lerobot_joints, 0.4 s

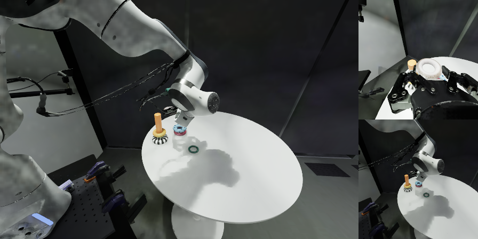R joints -18 25 -4 -112 67 100 44, 596 10 219, 18 89 -42, 98 -20 -1, 81. Camera 187 -487 513, 60 63 -49, 72 -70 -2
{"j1.pos": -17.8, "j2.pos": 25.2, "j3.pos": -3.6, "j4.pos": -111.9, "j5.pos": 67.3, "j6.pos": 100.3, "j7.pos": 44.1, "grip.pos": 92}

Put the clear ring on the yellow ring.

{"j1.pos": -15.3, "j2.pos": 17.8, "j3.pos": -2.1, "j4.pos": -122.9, "j5.pos": 70.3, "j6.pos": 105.2, "j7.pos": 41.7, "grip.pos": 77}
